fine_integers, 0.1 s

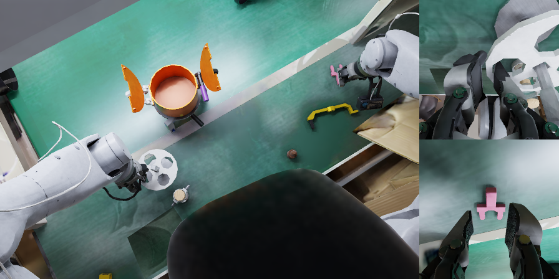R 396 -538 53, 11 -3 -99, 25 97 0, 38. L 329 181 91, -17 -6 -98, 22 -98 2, 7. Camera 192 19 1037, 18 -7 -98, -37 -93 0
39566,-53791,5301,3885,29999,-184,3768,32934,18145,9140,30715,3399,-2699,715

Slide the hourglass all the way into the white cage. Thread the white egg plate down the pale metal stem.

39587,-53770,5305,3884,30000,-185,3768,32815,18162,8581,30739,3385,-2742,0
